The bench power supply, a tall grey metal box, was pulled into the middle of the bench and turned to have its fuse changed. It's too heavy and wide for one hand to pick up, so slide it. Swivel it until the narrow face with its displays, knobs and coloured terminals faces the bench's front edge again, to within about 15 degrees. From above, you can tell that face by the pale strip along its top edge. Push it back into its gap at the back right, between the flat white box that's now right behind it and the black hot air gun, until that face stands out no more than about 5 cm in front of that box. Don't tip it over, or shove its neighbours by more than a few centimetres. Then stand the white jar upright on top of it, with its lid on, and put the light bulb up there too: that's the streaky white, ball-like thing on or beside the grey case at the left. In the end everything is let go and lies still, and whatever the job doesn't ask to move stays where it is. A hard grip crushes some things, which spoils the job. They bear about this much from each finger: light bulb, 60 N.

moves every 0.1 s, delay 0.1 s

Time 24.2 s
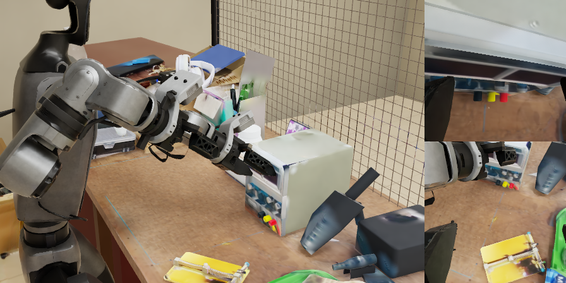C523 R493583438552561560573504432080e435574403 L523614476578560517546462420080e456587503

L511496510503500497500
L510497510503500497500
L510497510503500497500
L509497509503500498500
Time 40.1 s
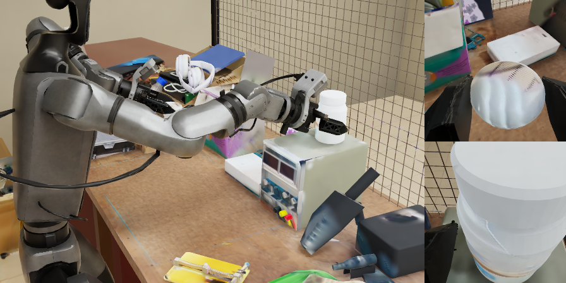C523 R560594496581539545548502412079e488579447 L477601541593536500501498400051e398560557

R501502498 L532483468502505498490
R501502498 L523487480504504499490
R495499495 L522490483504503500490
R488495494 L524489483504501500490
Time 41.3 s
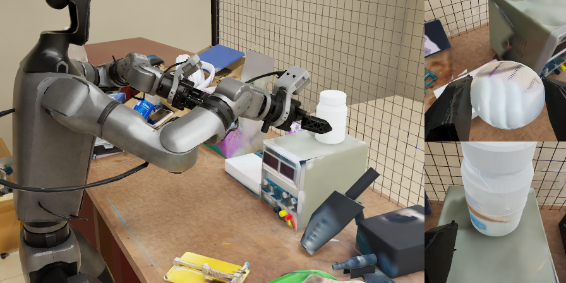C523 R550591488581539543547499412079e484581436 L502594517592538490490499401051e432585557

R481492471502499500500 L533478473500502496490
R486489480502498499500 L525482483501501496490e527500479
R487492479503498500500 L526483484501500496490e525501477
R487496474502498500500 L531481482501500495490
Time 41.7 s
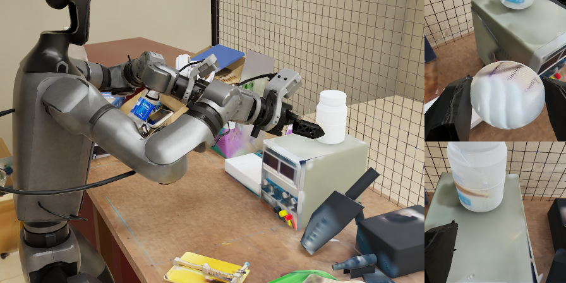C523 R545590480581540543547499412079e480582428 L511592509591539488488499401051e442584550

R486497466502498500500 L537478478501500495490
R489492478503497499500 L528481485501500495490
R490490478504498498500 L528485485500500496490
R489492474503498498500 L532485482500500495490
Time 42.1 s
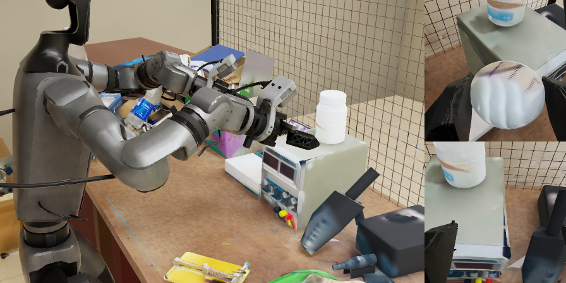C523 R540591469579541545549500413079e472580418 L521591503591539488487500401051e451583541

R487494466502499498500 L538483474499501495490
R491488477503498497500 L529485483500500495490
R493486480503498497500 L529487485500499495490e512491472
R494489478502499497500 L531488482500500495490
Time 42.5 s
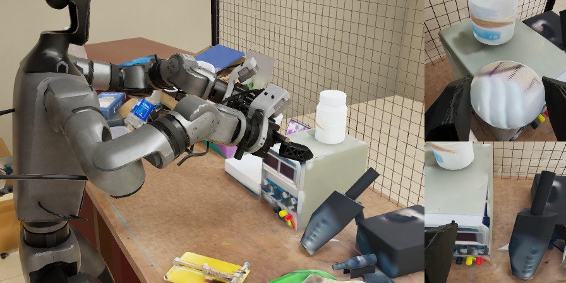C523 R536591459578541547551502414079e464578411 L531591497591539488487500401051e456580532

R493493472e481503490 L536486475500501495490
R496492482 L528494486500499495490
R499493491 L518507493501499496490
R500496496 L508506495501500496490
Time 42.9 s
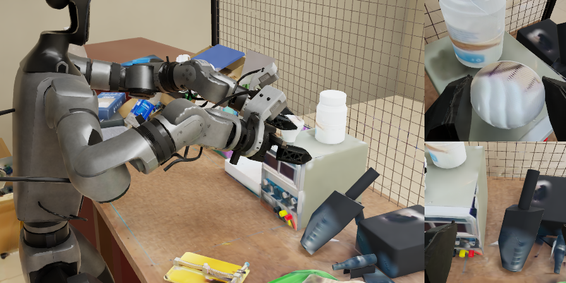C523 R534590453579539548551502414079e460579409 L541593491592538488488499401051e460577521

R500500496 L504500492501502496490
R500500497 L500500492
R500501497 L499499492
R500501497 L498499492502502501521
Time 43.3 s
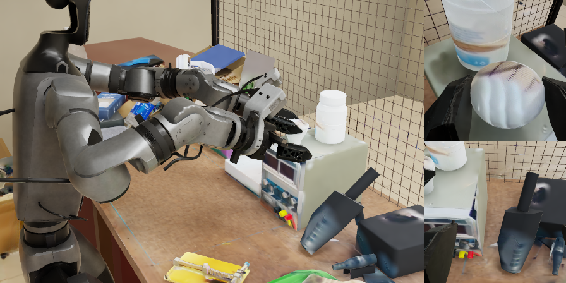C523 R534589452579539548551502414079e459579409 L543594491593534489489499401051e460578520

R500500498 L498499492502502501521
L498496492501502500515
L499489490500502497500
L500489491500502497500
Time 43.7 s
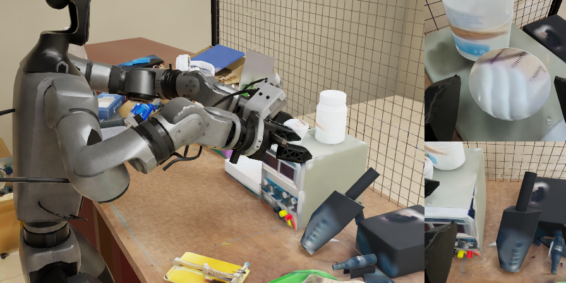C523 R534589452579539548551502414079e459579408 L543597491592537489488500401071e459579520

L501491495
L501495498
L492491501
L484485502
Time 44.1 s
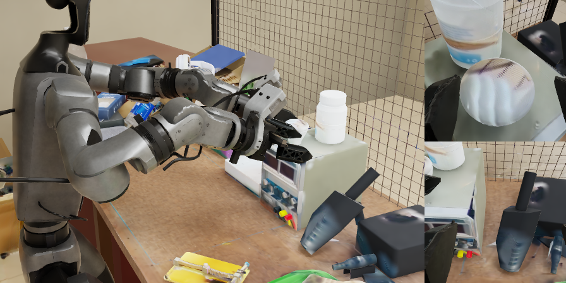C523 R534589452579539547551502414079e459579408 L543594490593535489487501401071e460578520

L477476501
L475474498
L477475498
L485483498
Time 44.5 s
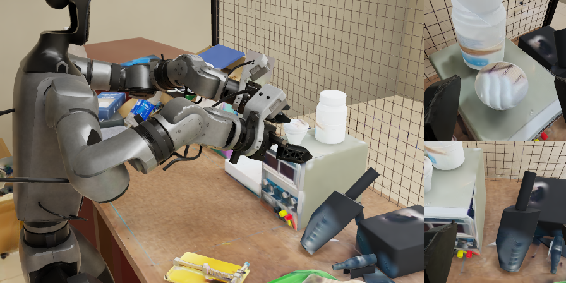C523 R534589452579539547551502414079e459579408 L536586491593534489488502401071e459577526

L489485499
L491486500e500499501
L492484501e500499500
L493486501
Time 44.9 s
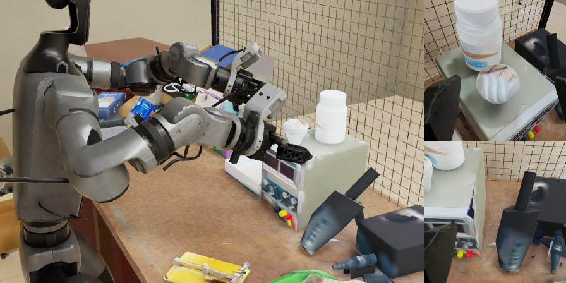C523 R534589452579539547551502414079e459579408 L532581491593534488487501401071e459576527

L494490503
L495491501
L496492501
L496493500
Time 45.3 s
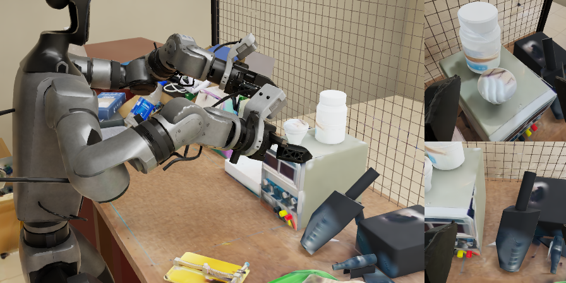C523 R534589452579539547551502414079e459579408 L530577491593534488487502401071e459575527

L496494501
L496494501
L497496501
L498498501
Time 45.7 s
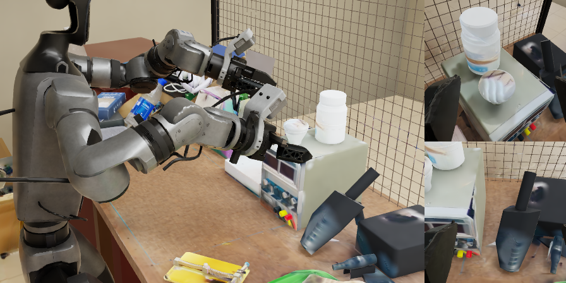C523 R534589452579539547551502414079e459579408 L529575491593534488487502401071e459574527

hold
hold
hold
hold
hold
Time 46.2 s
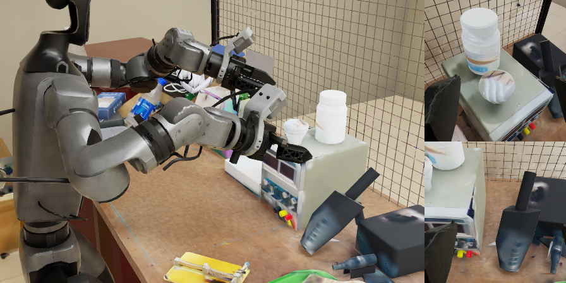C523 R534589452579539547551502414079e459579408 L529574491593534488487501401071e459574528

hold
hold
hold
hold
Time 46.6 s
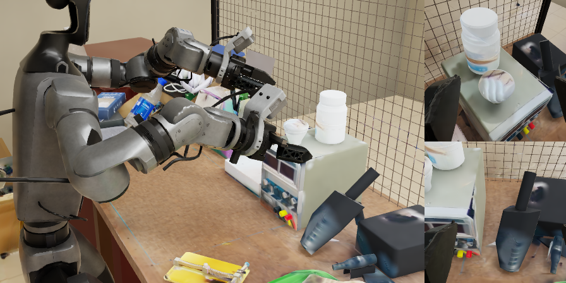C523 R534589452579539547551502414079e459579408 L529574491593535488487501401071e459574528

hold
hold
hold
hold
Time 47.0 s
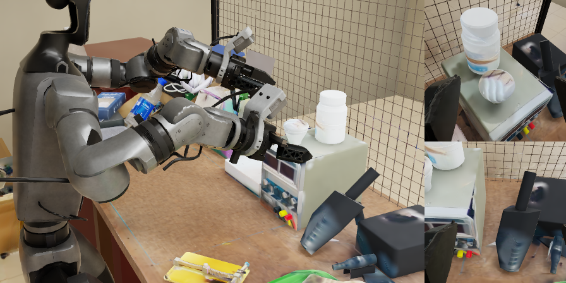C523 R534589452579539547551502414079e459579408 L529574491593535488487501401071e459574528

done
